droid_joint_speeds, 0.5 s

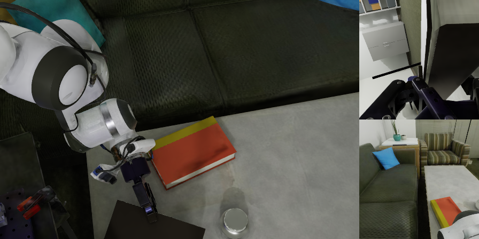R joints 39 90 -2 -79 -51 100 92, 393 54 86, 1 -96 -28, 21 27 -94, 52. Camera 315 -312 1093, 21 52 -83, 92 -38 0

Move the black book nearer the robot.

[-0.01, -0.02, -0.01, -0.06, -0.02, 0.07, 0.07, 0.22]
